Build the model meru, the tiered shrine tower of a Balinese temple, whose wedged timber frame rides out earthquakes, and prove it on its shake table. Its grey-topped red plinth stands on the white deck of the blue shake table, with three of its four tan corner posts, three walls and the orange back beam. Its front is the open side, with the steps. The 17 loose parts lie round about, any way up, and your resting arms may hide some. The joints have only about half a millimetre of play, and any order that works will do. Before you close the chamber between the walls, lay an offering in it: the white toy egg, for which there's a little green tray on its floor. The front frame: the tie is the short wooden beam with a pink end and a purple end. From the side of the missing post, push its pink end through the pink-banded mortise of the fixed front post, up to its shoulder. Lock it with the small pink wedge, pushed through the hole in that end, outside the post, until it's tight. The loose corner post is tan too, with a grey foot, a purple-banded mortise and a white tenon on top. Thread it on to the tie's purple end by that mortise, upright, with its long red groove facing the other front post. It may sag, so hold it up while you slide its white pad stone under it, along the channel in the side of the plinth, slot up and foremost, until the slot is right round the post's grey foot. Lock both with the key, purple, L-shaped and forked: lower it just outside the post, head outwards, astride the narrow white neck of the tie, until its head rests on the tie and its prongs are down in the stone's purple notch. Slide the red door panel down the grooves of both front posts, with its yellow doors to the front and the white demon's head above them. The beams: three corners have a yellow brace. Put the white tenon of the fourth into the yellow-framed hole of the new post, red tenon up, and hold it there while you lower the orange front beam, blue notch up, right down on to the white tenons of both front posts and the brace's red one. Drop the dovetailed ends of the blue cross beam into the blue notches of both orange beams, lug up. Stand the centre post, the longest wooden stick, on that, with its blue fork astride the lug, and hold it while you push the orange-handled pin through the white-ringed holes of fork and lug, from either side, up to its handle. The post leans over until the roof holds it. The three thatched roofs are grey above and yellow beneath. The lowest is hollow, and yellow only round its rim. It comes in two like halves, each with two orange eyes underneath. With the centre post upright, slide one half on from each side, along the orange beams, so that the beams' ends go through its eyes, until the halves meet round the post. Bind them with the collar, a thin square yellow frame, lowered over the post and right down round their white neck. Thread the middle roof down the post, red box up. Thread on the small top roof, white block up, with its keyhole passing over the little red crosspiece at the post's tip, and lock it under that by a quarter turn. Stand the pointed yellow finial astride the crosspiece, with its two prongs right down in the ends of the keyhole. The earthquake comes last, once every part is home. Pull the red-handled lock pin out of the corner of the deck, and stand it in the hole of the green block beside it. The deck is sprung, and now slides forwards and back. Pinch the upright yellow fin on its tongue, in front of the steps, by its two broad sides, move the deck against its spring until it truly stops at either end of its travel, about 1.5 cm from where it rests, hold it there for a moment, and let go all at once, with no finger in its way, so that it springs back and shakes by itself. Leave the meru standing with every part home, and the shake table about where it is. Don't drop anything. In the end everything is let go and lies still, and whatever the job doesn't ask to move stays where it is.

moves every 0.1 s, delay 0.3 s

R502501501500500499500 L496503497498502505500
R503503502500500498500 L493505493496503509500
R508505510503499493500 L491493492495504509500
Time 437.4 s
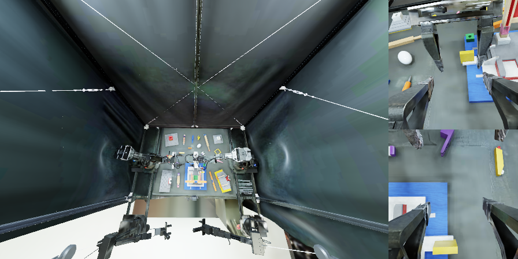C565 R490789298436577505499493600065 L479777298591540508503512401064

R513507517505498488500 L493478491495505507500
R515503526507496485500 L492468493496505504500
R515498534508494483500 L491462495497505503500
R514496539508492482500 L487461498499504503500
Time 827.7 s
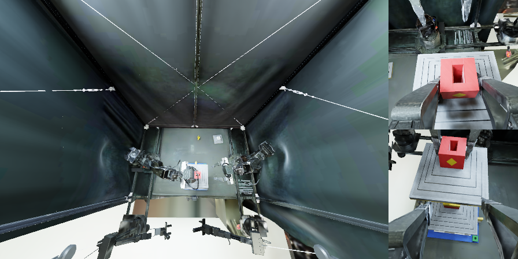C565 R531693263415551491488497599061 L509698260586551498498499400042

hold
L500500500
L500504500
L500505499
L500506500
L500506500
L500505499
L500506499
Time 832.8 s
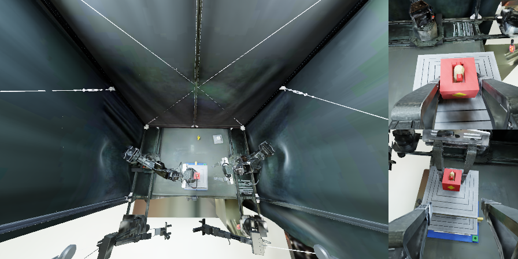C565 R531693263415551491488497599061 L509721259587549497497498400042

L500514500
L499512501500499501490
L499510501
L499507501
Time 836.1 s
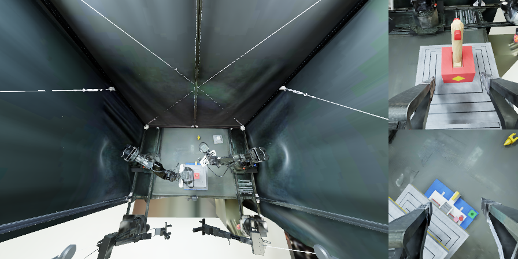C565 R516735303461584538583514554061 L500729260585553499500499400060

R522543554498539491500 L464521509497494510500
R526542553499539492500 L466524510497494510500
R531541550501539492500 L471531513499492511500
R534539549502539491500 L476536515501490512500
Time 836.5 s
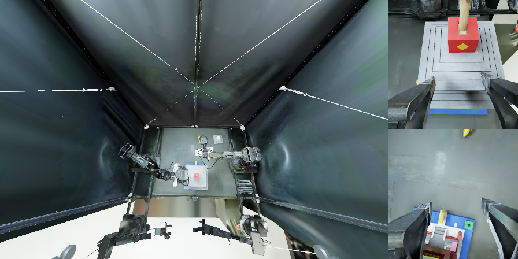C565 R520752321491589545599506508061 L488733263579561501505496400060

R539538546503539490500 L481537514502491512500
R542536544503539490500 L485535512502492511500
R545533541505539490500 L491523507502495507500
R547532539506539490500 L496513503502497504500
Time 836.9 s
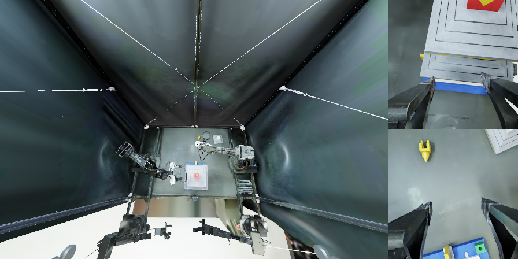C565 R529767338521588543592498460061 L479744267570571508516496401060

R550531535507538489500 L499507501
R553529532508537488500 L500506500
R556528528509537486500 L500504500
R556527525509536485500 L500504500
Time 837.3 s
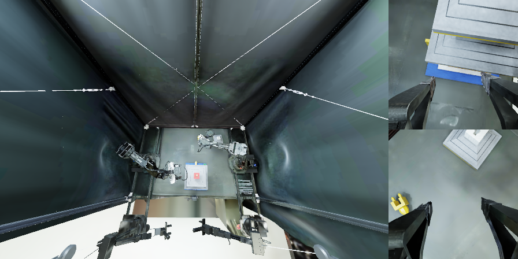C565 R543779352548582532562494422061 L477749269565575512520498402060

R550524518508530486500 L500503500
R543521513507525487500 L500502500
R527511505504515491500
R515502501501506495500
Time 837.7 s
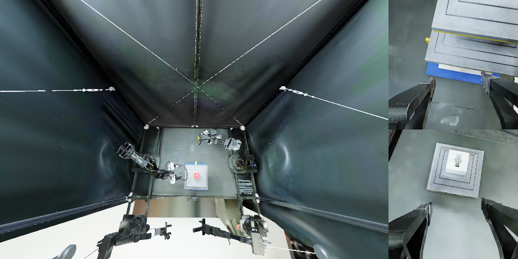C565 R560791361569571515523498403061 L477750269565575513520499402060

R508496498500502497500
R506495498
R506495497
R506495498
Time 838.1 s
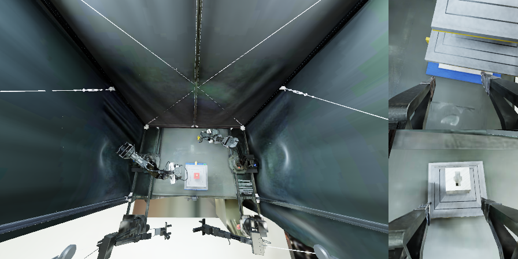C565 R565795363575566508511500401061 L477750269565575513521499402060

R505495499
R503495499
R501496500
R500497500
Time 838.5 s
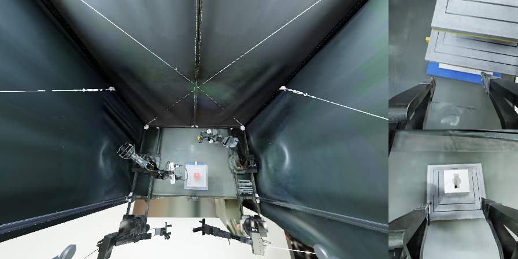C565 R566794363576565508511499401061 L477750269565575513521499402060

R500497501
R500497500
hold
hold
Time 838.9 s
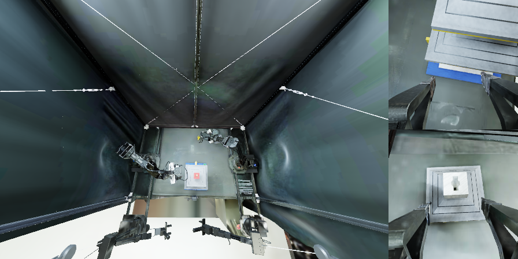C565 R566794363576564508510499401061 L477750269565575513521499402060

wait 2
R503502500501500498500
R507504501501501496500
R512507501501501493500
R514510501500500491500
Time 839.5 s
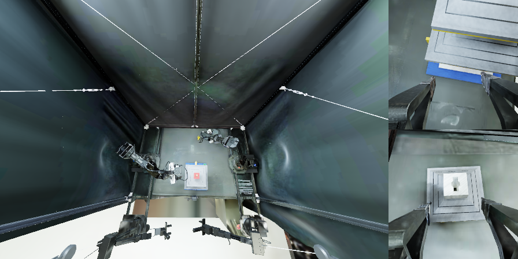C565 R567793363576564508510500401061 L477750269565575513521499402060

R513511501500500491500
R511512500499500492500
R510511500499500494500
R509512500499500494500
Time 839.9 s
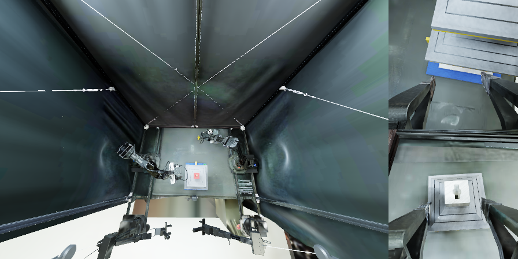C565 R570794363581558509510502401061 L477750269565575513521499402060

R509512500499500494500
R507510500499500495500
R508510499499500496500
R508510499498500496500
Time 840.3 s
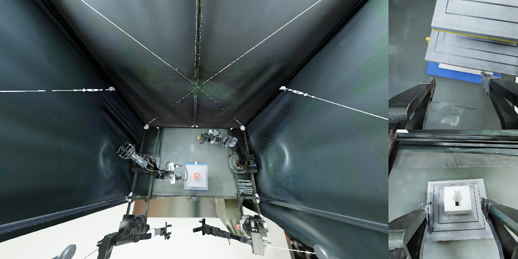C565 R573796364584554510510502401061 L477750269565575513521499402060

R506509500498500497500
R504508500
R503507499
R502507499
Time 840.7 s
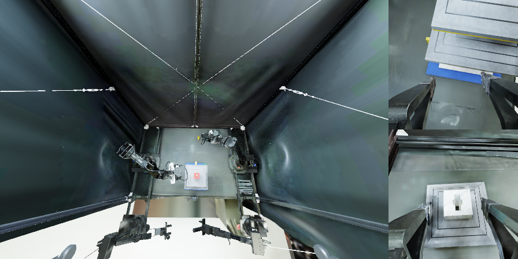C565 R574797364585552510510502401061 L477750269565575513521499402060

R502507499
R501505499
R501503499499500499461
R500502500500500500461
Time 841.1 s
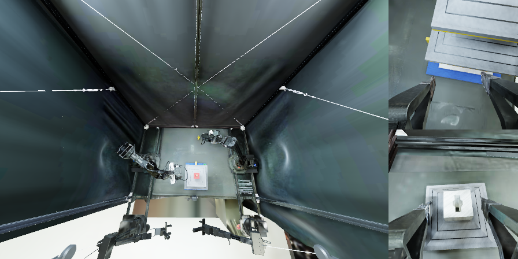C565 R575798364586551509510501401061 L477750269565575513521499402060

R500501500500500500474
R500501500500500500487
R500500500500500500487
R500500500500500500487
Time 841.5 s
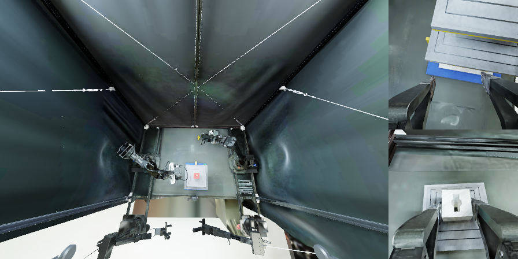C565 R575798364586550509510500401036 L477750269565575513521499402060

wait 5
R500492499 L499496498502500497500
R499483498499500499490 L498493495504499494500
R488474497497493503490 L499486493507500489500
R475468497495487508490 L502480493510500485500
R455465493494478513490 L504474493510501481500
R441465489492471517490 L504470492509501480500
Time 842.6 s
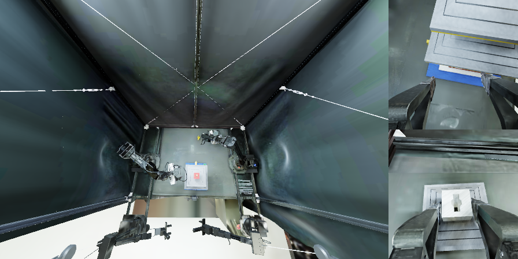C565 R576796363586550508511497401036 L477748267569570516522501402060

R435463484491467518490 L502466489507501478500
R434461480491466518490 L501460486505502476500
R437459476492465517490 L498452483503502472500
R439456473493464516490 L496446482500502470500
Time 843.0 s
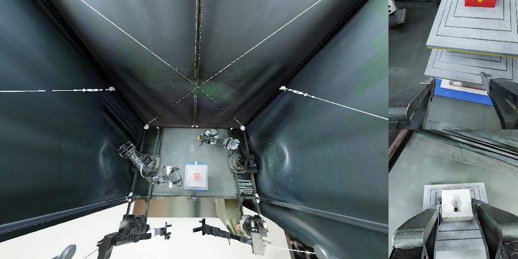C565 R560787360573564526542488410036 L478739263583551522522506403060

R441453468494464515490 L495446483499503471500
R443450465495464515490 L494448485498504473500
R446447461496463514490 L496466493499502482500
R449445459497462514490 L498483499500500491500
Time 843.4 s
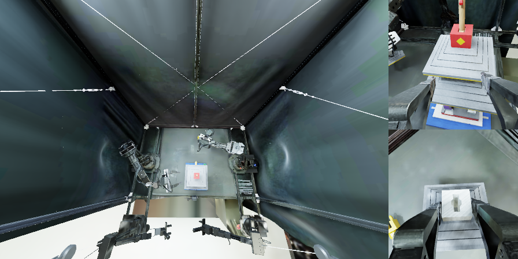C565 R541776351547578542577487438036 L478722256596520519520499402060

R453442455498462514490 L499494503501499497500
R457440453499462514490 L499497503
R463438450501462513490 L499498503
R467435449501463514490 L499498503
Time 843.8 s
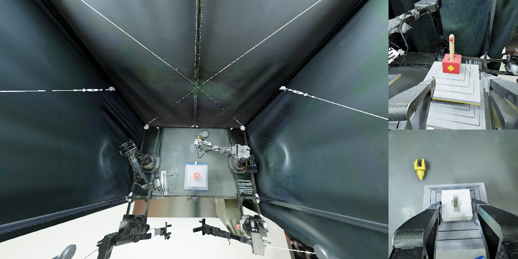C565 R524762338516585551598494480036 L477714253598506517517495402060

R472434447503463514490 L500498503
R476433446504463514490
R482431445505464514490
R486430445505465515490
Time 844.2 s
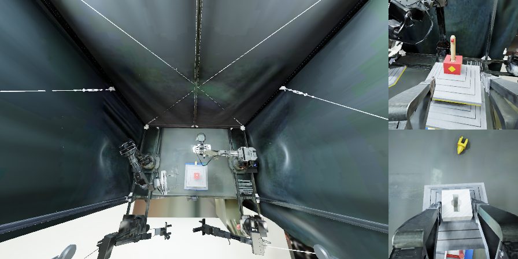C565 R514744322483585550597505525036 L477714254598505517518495402060

R492429446506466515490
R497428446507466516490
R503427446508466517490
R507426447508467518490
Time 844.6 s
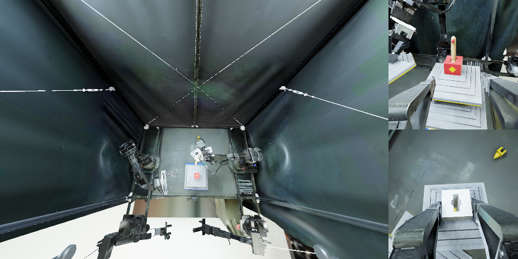C565 R509725304453578541576512564036 L477714254598505517518495402060

R506433446509469518490
R503439443509469518490
R495457439510471515490
R489471438510474513490
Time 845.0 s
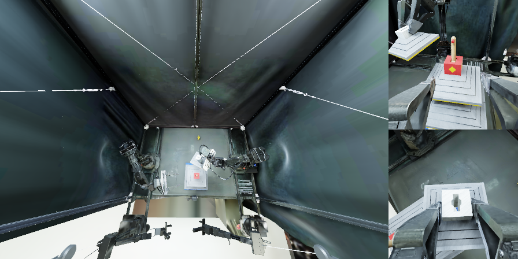C565 R510705287428565525543513589036 L477714254598505517518495402060

R487485446510479509490
R486495455509484506490
R491495473505491504490
R495493484502495503490
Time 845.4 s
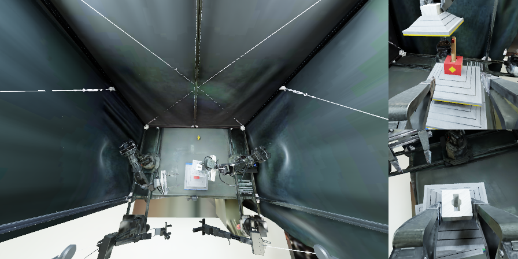C565 R508696267416553508512504599036 L477714254598505517518495402060

R497491492500497503490
R498489494499498503490
R498489494499498503490
R498490494499498503490
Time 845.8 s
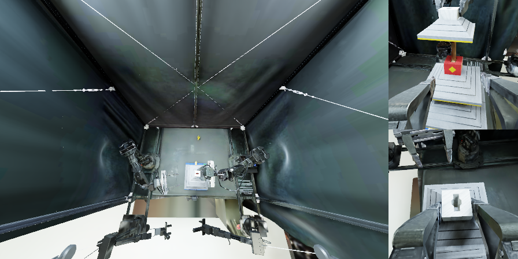C565 R506698262415552505506499600036 L477714254598505517518495402060

R499493495
R500496495
R500498497
R500499498
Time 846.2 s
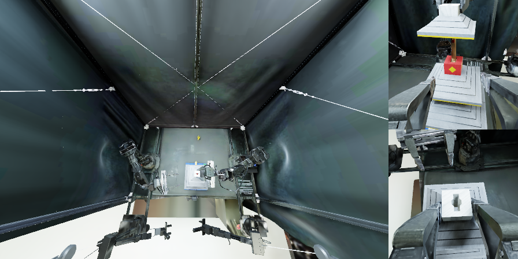C565 R505696261414551504505500600036 L477714254598505517518495402060

hold
hold
hold
R499502500
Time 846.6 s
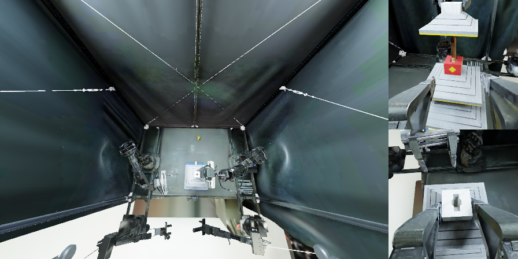C565 R505695260413550503504500600036 L477714254598505517518495402060

R498503499
R498506499
R499510500
R499514500501500498490
R500512501
R501508502
R501507502
